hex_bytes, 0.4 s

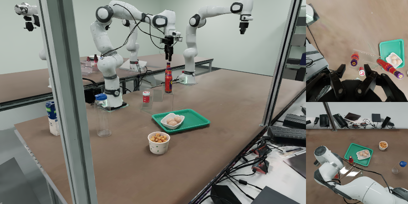R 125 259 1619, 1 100 0, 23 0 -97, 64. Camera 614, 0 36 93, 100 -1 0

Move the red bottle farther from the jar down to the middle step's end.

8117F394C800800800000
